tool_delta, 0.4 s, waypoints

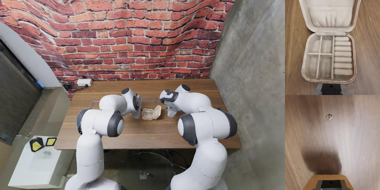R 175 996 637, -33 94 2, -12 -2 -99, 0. L -43 1057 663, 37 93 -1, -13 4 -99, 0. Camera 1140, -2 79 62, 100 3 0

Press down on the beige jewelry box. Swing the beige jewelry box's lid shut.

R498496508500499503500 L497497506498500500500
